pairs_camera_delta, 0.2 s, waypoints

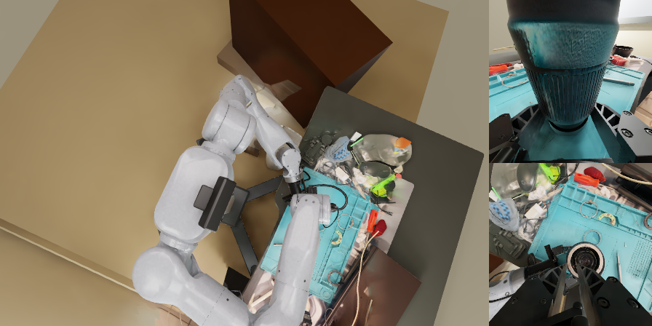R 249 158 865, 29 16 94, -5 99 -16, 14. L 254 206 996, 35 91 21, -93 37 -8, 59. Camera 1039, 0 -19 -98

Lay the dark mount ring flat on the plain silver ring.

R: position x=+13 y=+16 z=-30 rotation rx=-0.6 ry=+3.1 rz=+0.3 grip=-1 | L: rotation rx=+0.1 ry=+0.0 rz=-0.1 grip=-14
